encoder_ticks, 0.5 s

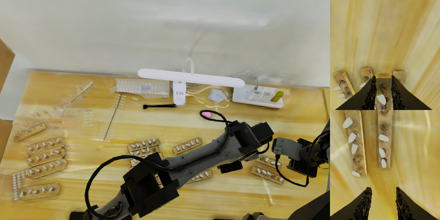R joints -36 90 62 -63 0 -107, 214 -383 80, -1 1 -100, 94 -34 -1, 33. L joints -61 128 112 -73 0 13, 215 -153 71, 1 -2 -100, -96 -26 0, 21. Camera 52 34 854, 39 1 -92, 5 -100 1
1640,3074,2759,1334,2044,835,33,1353,3503,3324,1221,2050,2201,21

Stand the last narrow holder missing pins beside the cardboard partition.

1640,3074,2759,1334,2044,835,34,1349,3504,3358,1170,2049,2198,11
